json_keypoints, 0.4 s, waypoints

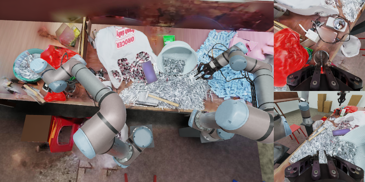R 362 -160 163, -23 60 -76, 93 36 0, 20. L 389 741 163, 0 0 -100, -93 -36 0, 6. Camera 10 283 1208, 27 -2 -96, -9 -100 0
{"right": {"points": [390.0, -232.5, 254.9, 343.5, -167.3, 163.3, 381.0, -152.8, 163.4]}, "left": {"points": [389.0, 740.7, 283.2, 376.5, 736.0, 163.2, 400.9, 745.4, 163.2]}}

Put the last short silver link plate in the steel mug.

{"right": {"points": [390.3, -232.5, 255.0, 343.8, -167.4, 163.4, 380.9, -153.0, 163.5]}, "left": {"points": [389.0, 739.9, 236.0, 377.2, 735.6, 116.0, 400.2, 744.5, 115.9]}}
